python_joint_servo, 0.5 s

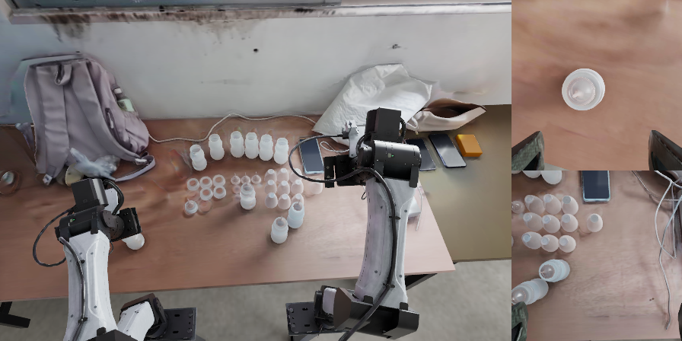R joints -13 76 99 -85 -5 -12, 267 -276 325, 48 -2 -88, 0 -100 2, 98. L joints 19 60 55 -62 0 0, 219 306 177, 37 13 -92, 32 -95 -1, 67. Camera -116 -43 933, 55 -2 -83, -5 -100 -1
right.servo_j([-0.232, 1.319, 1.723, -1.480, -0.090, -0.209])
right.gripper.move(0.098)
left.servo_j([0.329, 1.040, 0.963, -1.085, -0.004, 0.005])
left.gripper.move(0.067)

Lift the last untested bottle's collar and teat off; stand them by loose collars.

left.servo_j([0.383, 0.996, 0.945, -1.098, -0.008, 0.002])
left.gripper.move(0.068)
